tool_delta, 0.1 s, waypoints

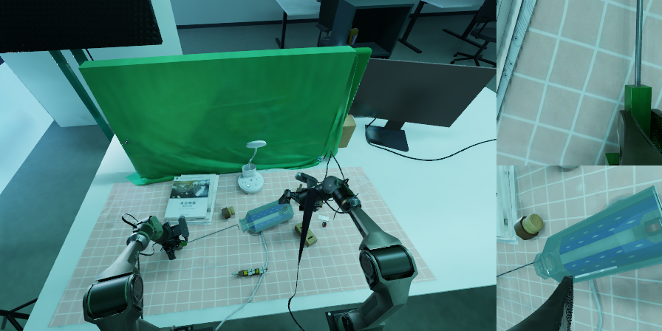R 163 750 450, -50 84 21, 86 51 0, 99. L -295 855 328, 19 98 10, 37 3 -93, 14. Camera 916, -1 75 66, 100 2 0

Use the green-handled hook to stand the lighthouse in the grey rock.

R500500500500499500501 L469502511497503498486
